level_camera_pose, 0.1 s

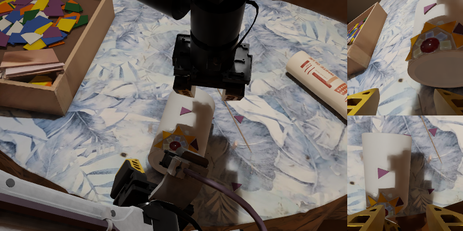R 56 365 328, 5 98 18, 98 -2 -17, 40. L -31 456 236, -12 35 93, 85 51 -9, 53. Camera 546, 1 79 61, 100 -1 0
R514591332505598518598498483040 L492614309488535593585551491053

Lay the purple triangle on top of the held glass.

done
